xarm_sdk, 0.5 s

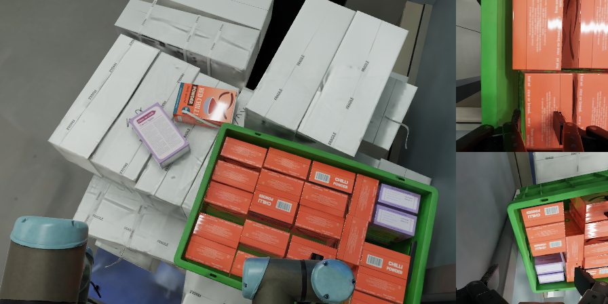R 373 -375 430, 47 -1 -88, 2 100 1, 88. L 383 -168 208, 4 1 -100, 98 18 4, 43. Camera 244 -30 1271, 31 17 -93, 47 -88 0
right.set_servo_cartesian([373.0, -375.3, 430.1, 179.6, 28.2, 178.4])
right.set_gripper_position(850)
left.set_servo_cartesian([383.3, -167.7, 208.3, 177.5, 0.1, 100.3])
left.set_gripper_position(412)

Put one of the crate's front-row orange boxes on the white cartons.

left.set_servo_cartesian([383.0, -166.0, 207.4, 174.9, -0.3, 100.2])
left.set_gripper_position(410)
